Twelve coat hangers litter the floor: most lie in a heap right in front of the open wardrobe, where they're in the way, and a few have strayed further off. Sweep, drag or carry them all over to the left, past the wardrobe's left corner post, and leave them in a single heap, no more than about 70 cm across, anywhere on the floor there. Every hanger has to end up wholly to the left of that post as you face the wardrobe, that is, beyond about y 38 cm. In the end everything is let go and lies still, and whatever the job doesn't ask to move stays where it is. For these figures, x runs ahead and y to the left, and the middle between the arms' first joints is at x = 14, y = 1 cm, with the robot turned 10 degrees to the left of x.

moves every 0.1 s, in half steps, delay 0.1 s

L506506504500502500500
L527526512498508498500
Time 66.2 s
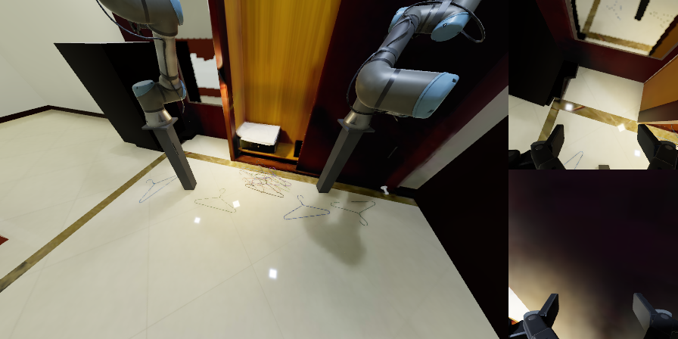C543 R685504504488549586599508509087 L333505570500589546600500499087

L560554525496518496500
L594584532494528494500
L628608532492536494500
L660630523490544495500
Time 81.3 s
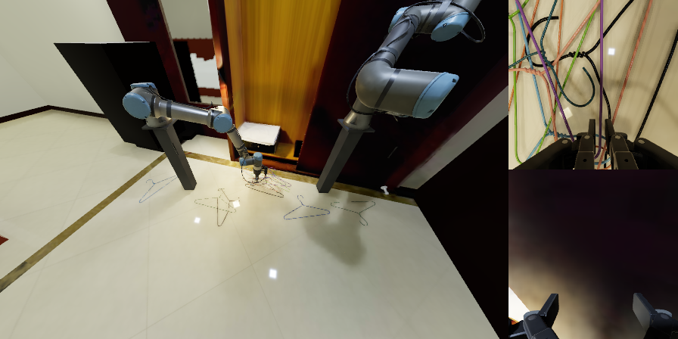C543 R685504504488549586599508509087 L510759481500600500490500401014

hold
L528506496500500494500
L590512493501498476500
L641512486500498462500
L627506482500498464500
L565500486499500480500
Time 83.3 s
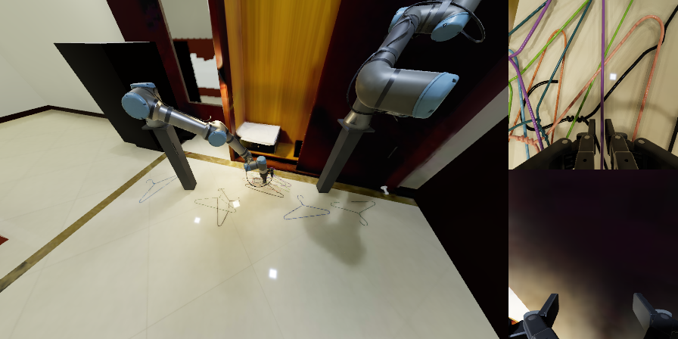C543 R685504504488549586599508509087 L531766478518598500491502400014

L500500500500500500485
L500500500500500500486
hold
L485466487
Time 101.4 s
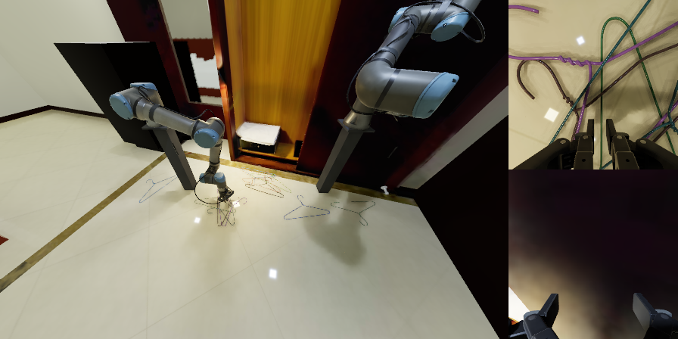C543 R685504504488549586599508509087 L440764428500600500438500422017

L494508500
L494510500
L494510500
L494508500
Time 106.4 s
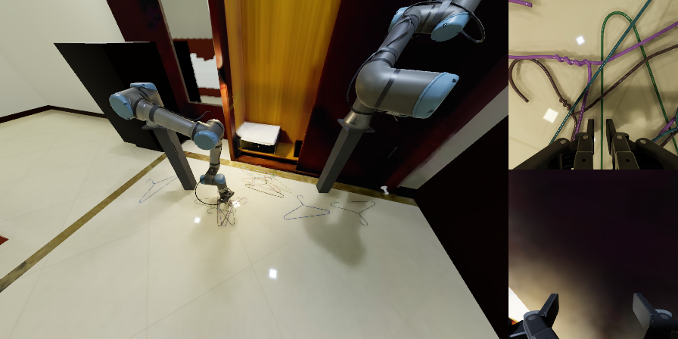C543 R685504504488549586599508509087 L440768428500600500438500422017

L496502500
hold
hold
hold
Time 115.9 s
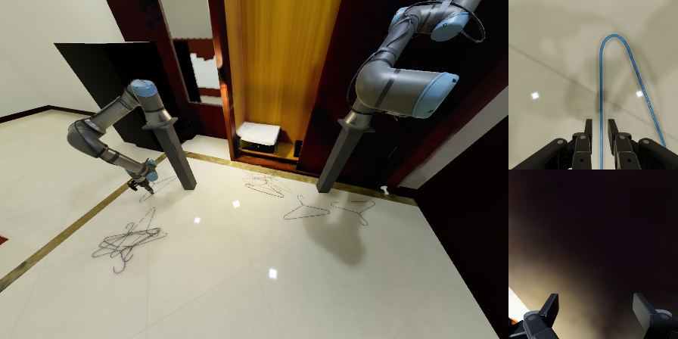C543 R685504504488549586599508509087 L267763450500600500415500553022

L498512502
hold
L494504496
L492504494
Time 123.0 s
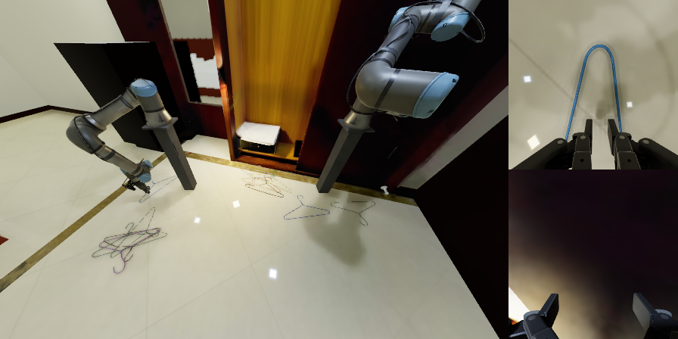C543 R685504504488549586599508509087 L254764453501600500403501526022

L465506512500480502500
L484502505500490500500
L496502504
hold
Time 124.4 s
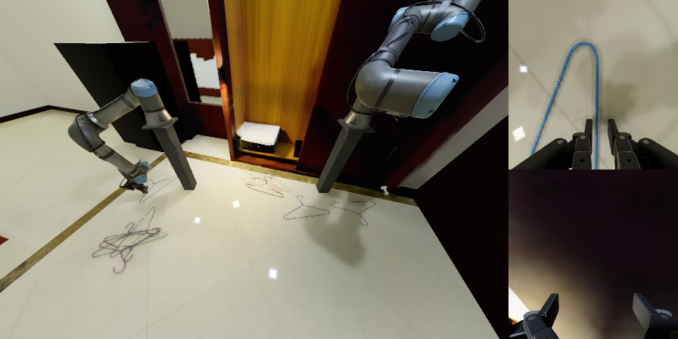C543 R685504504488549586599508509087 L248766454500600500401500515022

L504504502
L504504502
L504504502
L502504502
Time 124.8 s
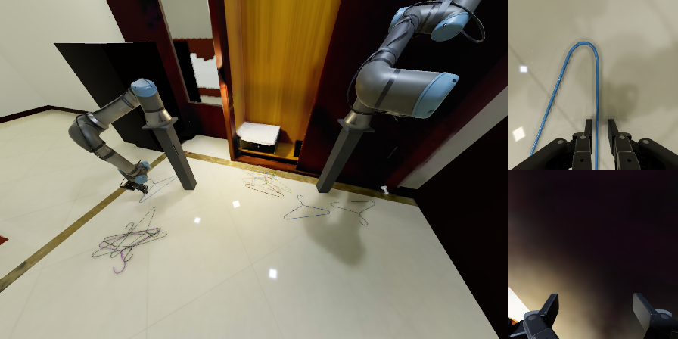C543 R685504504488549586599508509087 L248767454500600500401500515022

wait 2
L502502500
hold
L500502500
hold
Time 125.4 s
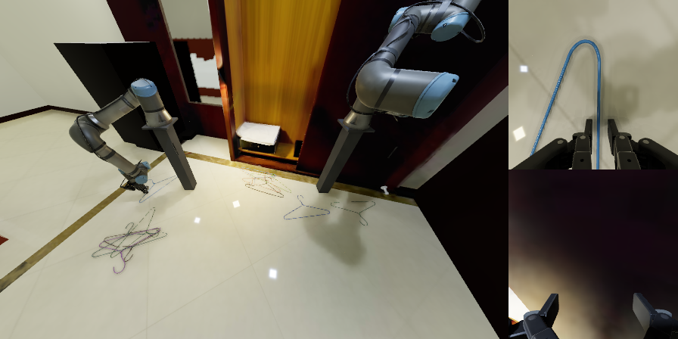C543 R685504504488549586599508509087 L249767454501600500401501515022

L500502500
hold
L500502500
hold
L500502500
hold
L500502500
L500500500
hold
L500498500
L500496500
L502494500
L498494498
L496496498
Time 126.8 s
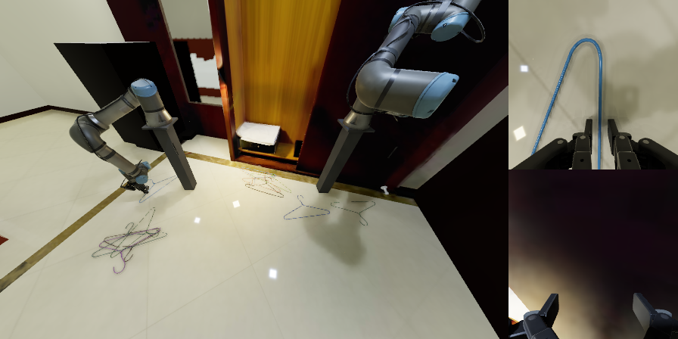C543 R685504504488549586599508509087 L249767455501600500401501515022

L496498496
L496498496
L496498498
L496498498
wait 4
L500500500500500500478
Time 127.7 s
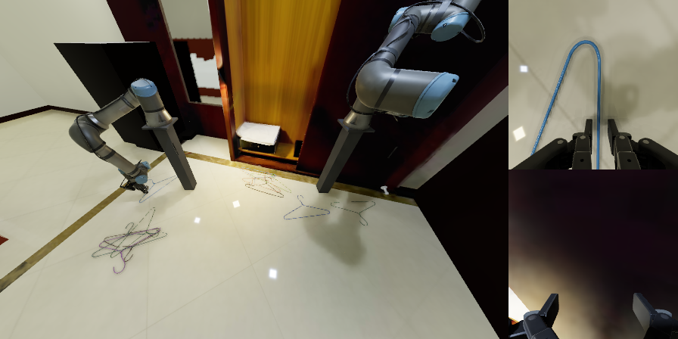C543 R685504504488549586599508509087 L249767454501600500401501515022

L500500500500500500478
L500500500500500500478
L500500500500500500495
hold
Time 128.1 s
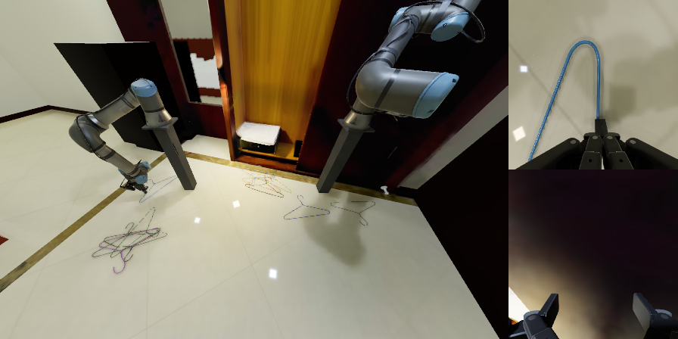C543 R685504504488549586599508509087 L249767454500600500401500515000

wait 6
L505474488
L509448475
L515432457
L517438447
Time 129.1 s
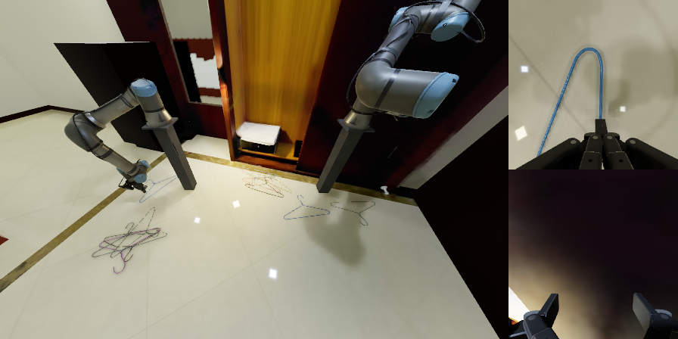C543 R685504504488549586599508509087 L250761452501600500401501515000

L514462461
L507482482
hold
hold
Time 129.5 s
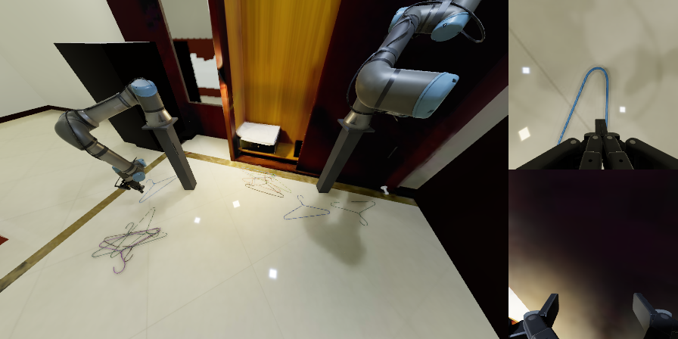C543 R685504504488549586599508509087 L251755446500600500401500515000

hold
L502500500500500500520
L502500500500500500520
L500502500500500500519
L500502500500500500506
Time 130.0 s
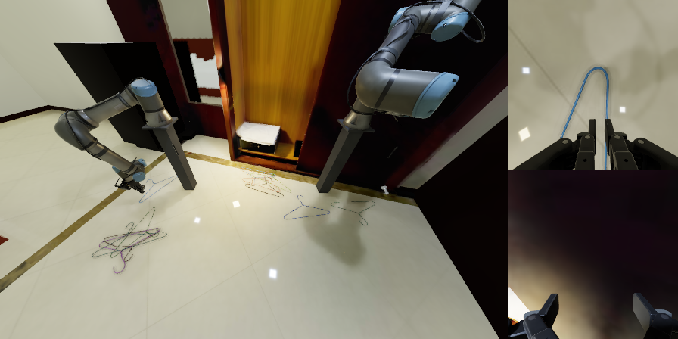C543 R685504504488549586599508509087 L251755446500600500401500515014

hold
hold
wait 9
L493526516
L483572549
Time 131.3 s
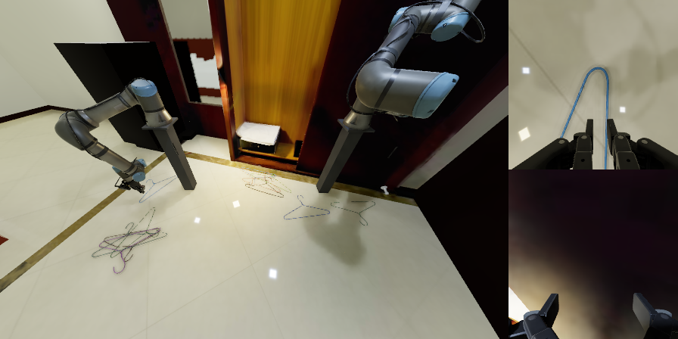C543 R685504504488549586599508509087 L251756446500600500401500515020

L480592563
L489562545
L499520514
L500500502
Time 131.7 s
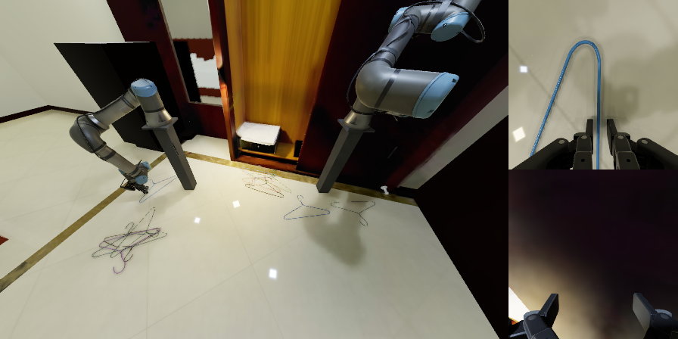C543 R685504504488549586599508509087 L249768454500600500401500515020

hold
hold
L500498500500500500480
L500498500500500500480
L500498500500500500481
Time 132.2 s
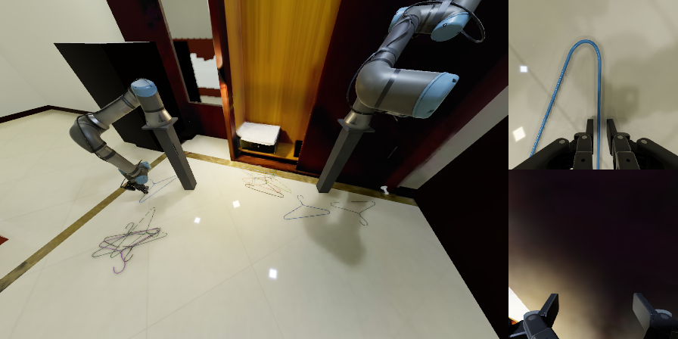C543 R685504504488549586599508509087 L249768454501600500401501515011

hold
hold
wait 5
L503472486
L508444473
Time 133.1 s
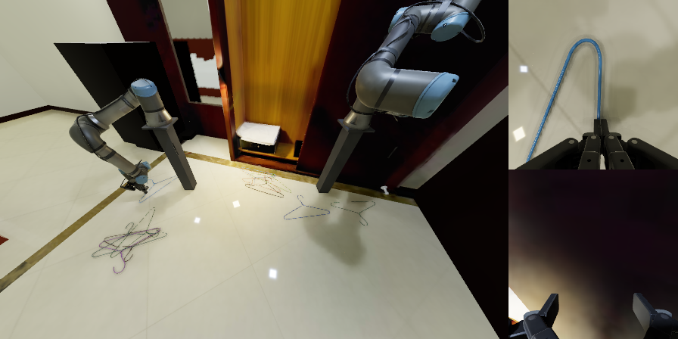C543 R685504504488549586599508509087 L249767454500600500401500515003

L515426451
L519434441
L513460457
L507484480
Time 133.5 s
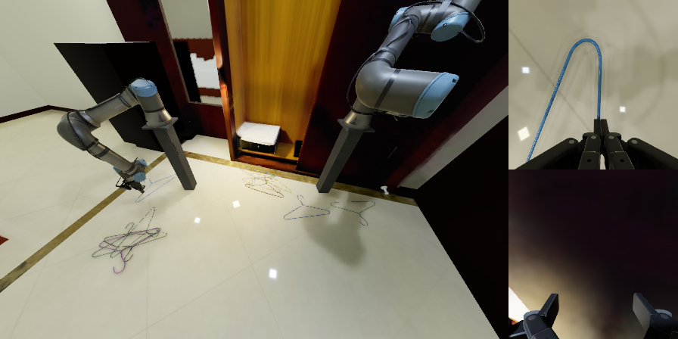C543 R685504504488549586599508509087 L251756447500600500401500515003

hold
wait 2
L499504484500498500497
L492512438500488500497
L488520370500472500497
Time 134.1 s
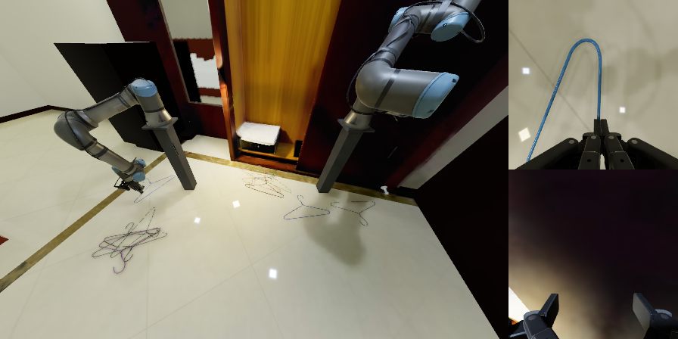C543 R685504504488549586599508509087 L252755445500600500401500515003

L494528302500458500497
L517528247500448500497
L549524209500442500497
L544514305500462500497
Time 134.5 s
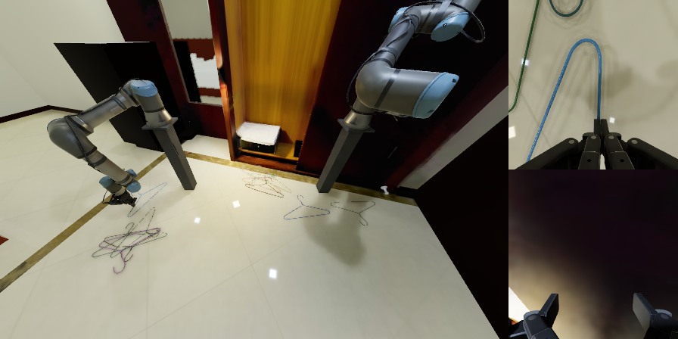C543 R685504504488549586599508509087 L251759407500600500401500488003

L568508302502460500497
L602502288502458500497
L593500306500460500497
L606496333500466500497
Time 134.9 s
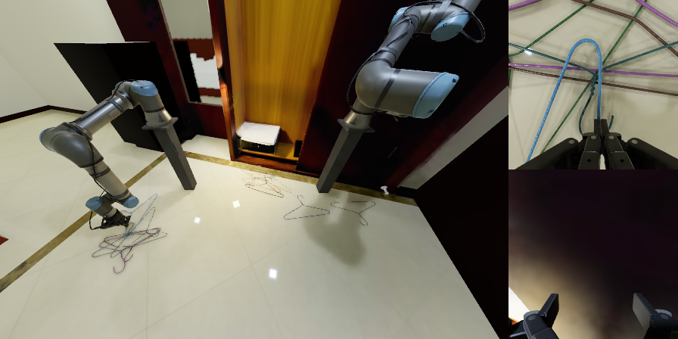C543 R685504504488549586599508509087 L265760366500600500408500462003

L615492347500466500497
L646490319500460500497
L598492394502474500497
L545498455502490500497
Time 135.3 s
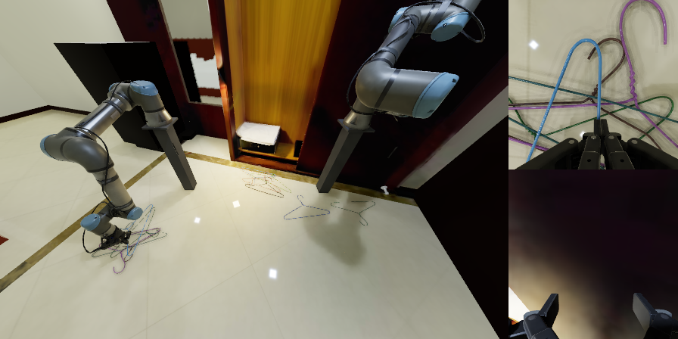C543 R685504504488549586599508509087 L285758338500600500418500443003

L514502491
hold
L500502504
L500502504
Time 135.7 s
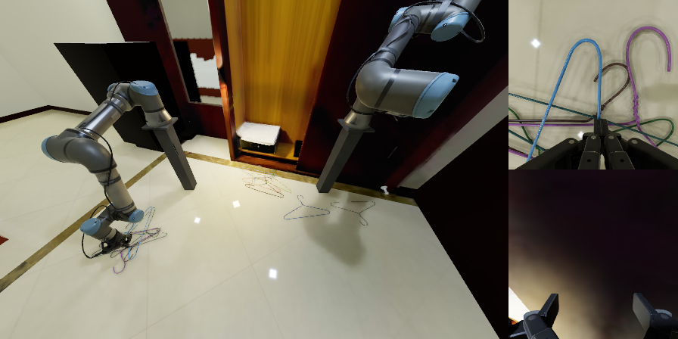C543 R685504504488549586599508509087 L289758335500600500419500441003

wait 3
L500498500500500500514
L500494500500500500514
L506470502500500500514
L514444499
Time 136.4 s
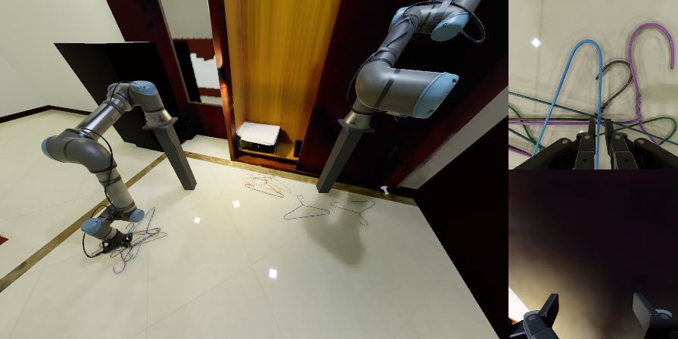C543 R685504504488549586599508509087 L289758336500600501419501441016

L512450495
L506474494
L498496494
L498498496
